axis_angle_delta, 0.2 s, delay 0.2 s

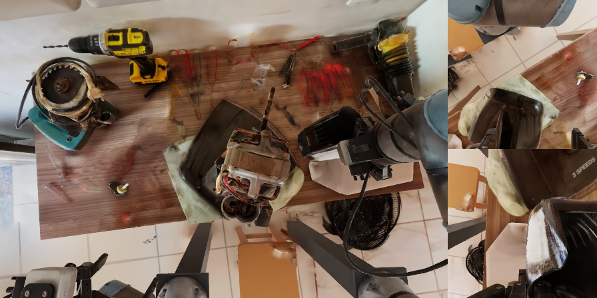R 426 -140 224, -5 -17 -98, 98 19 -8, 7. L 233 329 347, 26 -15 -95, 45 89 -2, 87. Camera 389 170 745, 10 -1 -99, -3 -100 0

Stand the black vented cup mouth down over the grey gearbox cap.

right position: -14.3 8.2 -0.2; rotation: 0.99 -0.14 -0.07 18.9; gripper: 0.0
left position: -1.3 -2.7 -3.5; rotation: -0.30 0.14 -0.94 18.9
